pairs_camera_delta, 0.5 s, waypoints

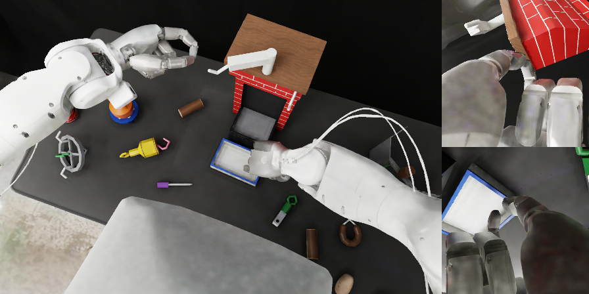R 109 65 845, 8 15 98, 88 45 -14, 12, tips -42 -88 192, -40 -103 191, -22 -78 96, -3 -81 91, 17 -87 82. L -50 -179 608, 95 29 10, 17 -77 62, 0, tips -34 98 185, -35 103 186, -17 82 97, 2 84 90, 22 86 82. Camera 875, 0 -32 -95

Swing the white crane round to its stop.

R: position x=+0 y=+0 z=+0 rotation rx=+0.0 ry=+0.0 rz=+0.1 grip=+2 thumb thumb_x=+0 thumb_y=+0 thumb_z=+0 index index_x=+0 index_y=+0 index_z=+0 | L: position x=+67 y=-13 z=-57 rotation rx=-1.5 ry=+9.9 rz=+11.7
